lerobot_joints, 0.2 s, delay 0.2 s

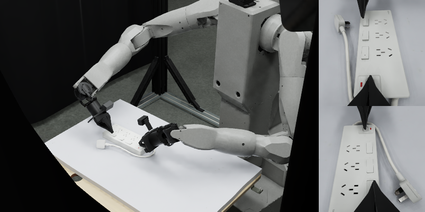R joints -50 -50 61 74 -28 2 77, 614 -215 50, -15 75 -65, 98 19 -1, 0. L joints 25 23 -39 -96 2 38 52, 565 -71 40, 17 -76 -62, -98 -21 -1, 0. Torso joints -520. Base. Camera 1567 1267 1343, -53 -64 -55, -77 64 0
{"right_j1.pos": -50.3, "right_j2.pos": -50.0, "right_j3.pos": 61.4, "right_j4.pos": 74.0, "right_j5.pos": -27.5, "right_j6.pos": 1.5, "right_j7.pos": 77.3, "right_grip.pos": 0, "left_j1.pos": 24.9, "left_j2.pos": 23.0, "left_j3.pos": -39.0, "left_j4.pos": -96.1, "left_j5.pos": 2.1, "left_j6.pos": 38.3, "left_j7.pos": 52.3, "left_grip.pos": 0, "t1.pos": -520.0, "forward.pos": 0.0, "left.pos": 0.0, "turn_left.pos": 0.0}

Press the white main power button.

{"right_j1.pos": -50.3, "right_j2.pos": -50.0, "right_j3.pos": 61.4, "right_j4.pos": 74.2, "right_j5.pos": -27.5, "right_j6.pos": 1.5, "right_j7.pos": 77.3, "right_grip.pos": 0, "left_j1.pos": 24.9, "left_j2.pos": 23.0, "left_j3.pos": -38.8, "left_j4.pos": -96.9, "left_j5.pos": 2.0, "left_j6.pos": 41.4, "left_j7.pos": 52.5, "left_grip.pos": 0, "t1.pos": -520.0, "forward.pos": 0.0, "left.pos": 0.0, "turn_left.pos": 0.0}
